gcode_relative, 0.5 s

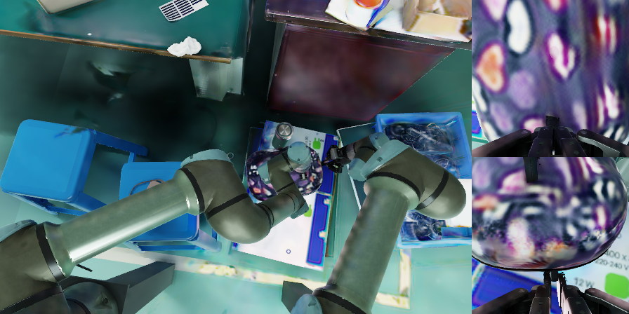R 591 -366 187, -10 39 -91, 97 24 -1, 10. L 539 -258 240, 6 -25 -97, 97 23 0, 1. Camera 230 1 1530, 24 3 -97, 14 -99 1

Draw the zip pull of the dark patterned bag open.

T1 G91 G1 X-22.3 Y-5.6 Z0.3 A0.0 B0.0 C0.0 S0.5
T2 G91 G1 X0.0 Y0.0 Z0.0 A0.0 B0.0 C0.0 S0.1
